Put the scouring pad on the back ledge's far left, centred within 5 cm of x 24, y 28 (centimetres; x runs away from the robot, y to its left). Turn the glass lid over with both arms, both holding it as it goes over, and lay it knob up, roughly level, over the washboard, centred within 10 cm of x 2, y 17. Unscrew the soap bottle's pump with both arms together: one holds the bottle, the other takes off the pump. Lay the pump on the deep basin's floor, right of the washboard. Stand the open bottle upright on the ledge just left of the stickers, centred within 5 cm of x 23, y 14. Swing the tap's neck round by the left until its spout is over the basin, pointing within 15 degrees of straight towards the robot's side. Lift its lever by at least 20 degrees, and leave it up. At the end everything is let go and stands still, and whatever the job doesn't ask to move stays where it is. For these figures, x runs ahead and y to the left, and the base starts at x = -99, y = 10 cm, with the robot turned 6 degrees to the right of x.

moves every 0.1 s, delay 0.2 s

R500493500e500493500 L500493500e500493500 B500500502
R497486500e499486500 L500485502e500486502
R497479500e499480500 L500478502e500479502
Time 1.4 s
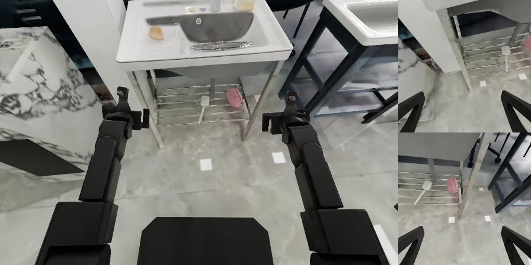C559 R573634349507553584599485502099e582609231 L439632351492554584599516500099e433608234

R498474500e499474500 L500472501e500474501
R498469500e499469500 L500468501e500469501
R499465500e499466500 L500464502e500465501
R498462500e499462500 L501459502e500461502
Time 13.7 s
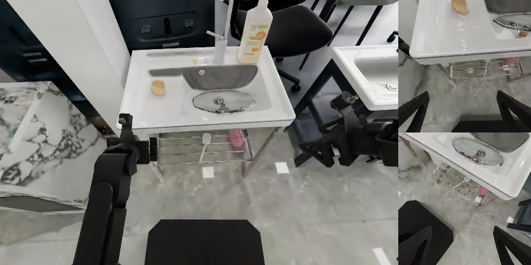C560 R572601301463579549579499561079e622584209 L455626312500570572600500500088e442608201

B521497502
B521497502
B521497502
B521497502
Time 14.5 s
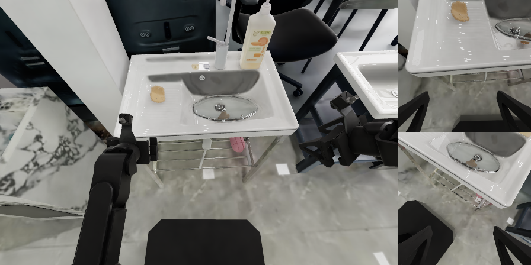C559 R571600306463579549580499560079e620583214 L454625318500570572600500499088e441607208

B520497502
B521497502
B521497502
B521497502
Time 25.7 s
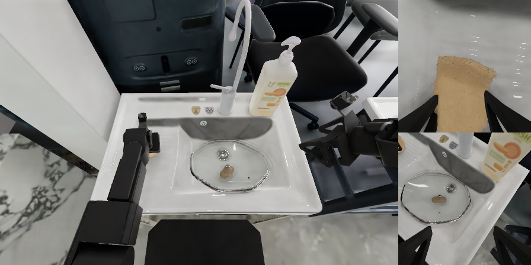C559 R570603309463579549579499561079e620587217 L450660329490596526599506514054e442612240

L490453536508501500500
L487464545509501499500
L487474549508502498500
L483485551506502499500
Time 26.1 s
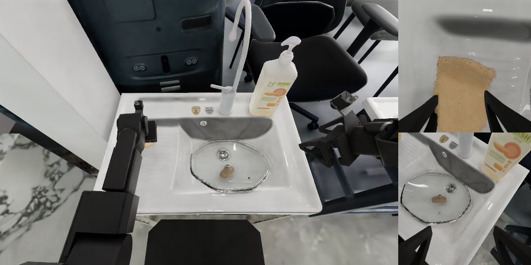C559 R570603309463579549579499561079e620587217 L449648337492595529599505512054e440610246

L481492552506502499500
L483500544504501499500
L484505538502500499500
L488511527
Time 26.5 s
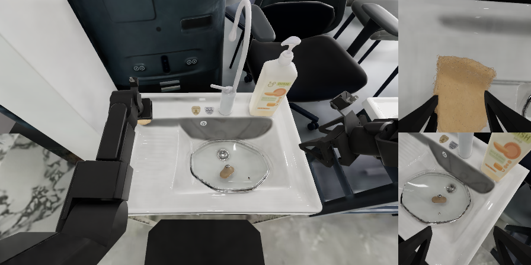C559 R570603310463579549579499561079e620587217 L443642360495591540600501508054e437605262

L489514520
L492515511
L493515506
L495510503
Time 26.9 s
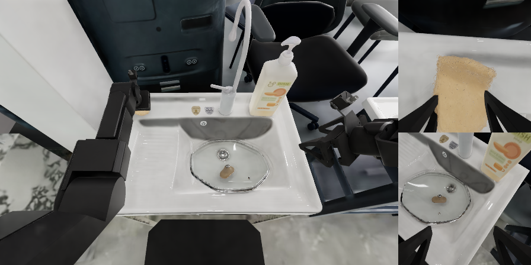C559 R570603310463579549579499561079e620587217 L441646369496591541600501508054e436601270

L496506502
L497502502
L497503500
L497503499
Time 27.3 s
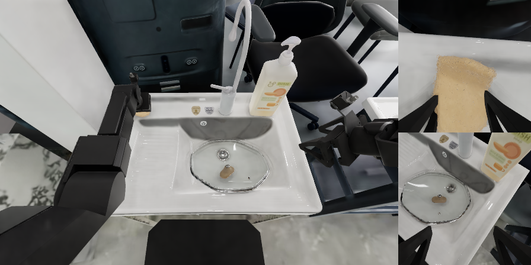C559 R570603310463579549579499561079e620587217 L440650371496591541600501508054e435599273

L497502498
L497502498500500500527
L497503498500500500527
L498501499500500500517
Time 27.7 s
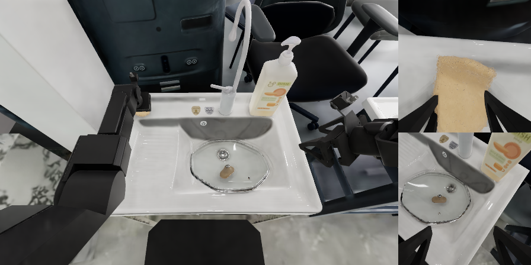C559 R570603310463579549579499561079e620587217 L440650371496591541600501508058e435599273

L498498500
L498499500
L498498500
L498498500
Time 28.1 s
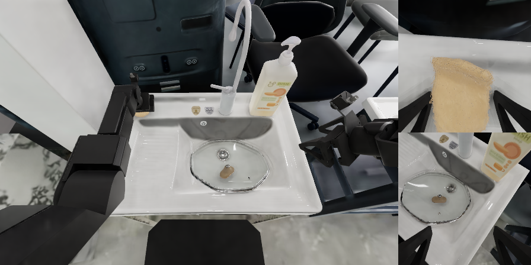C559 R570603310463579549579499561079e620587217 L440650371497591541600500507079e435599273

L499498500
L499498500
L499498500
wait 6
L504486491499499499500
L506473482499498498500
L517469477500496495495
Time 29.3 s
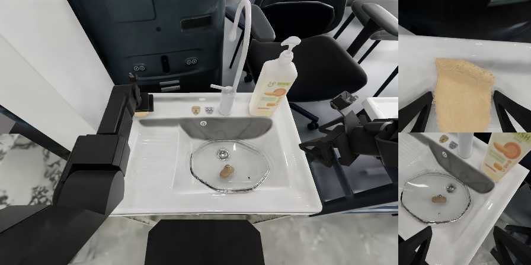C559 R570603310463579549579499561079e620587217 L439650370496592540600501508079e435600272

L526472473498493491495
L541481467495489487490
L554489461492487484490
L558493457491487483490
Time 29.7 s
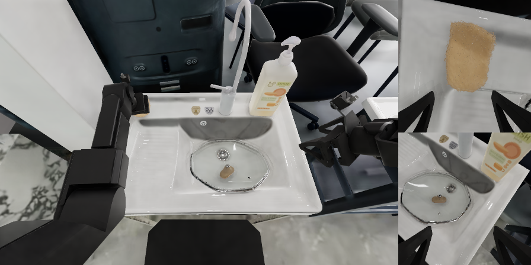C559 R570603310463579549579499561079e620587217 L441642357498595532598495520072e438604264

L553494456491485483490
L550497454491485484490e464497488
L551500454491486485491e441492495
L533508447489491495500e457496489
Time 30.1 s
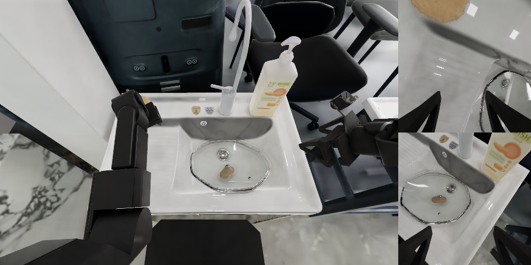C559 R570603309463579549579499561079e620587217 L466641337526595518581469550053e447609253

L539513446490492491500
L556513449491490485500
L561511452491490484500
L549509459492490486500e525507471
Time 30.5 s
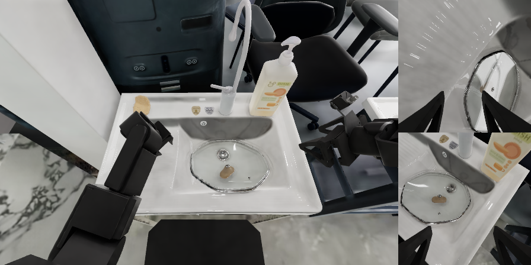C559 R570603310463579549579499561079e620587217 L473646319530595508570472566048e438610247

L539508466494490488500e517504475
L525503478497495494500
L523500482497497494500
L518496495500499496500
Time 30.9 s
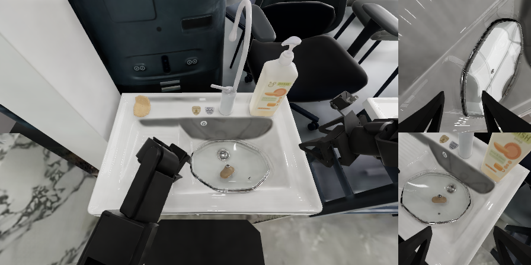C559 R570603309463579549579499561079e620587217 L489652301544590503554471579048e447613235

L513495500501500497500e503500501
L509495502e500499503
L506495503
L504496503
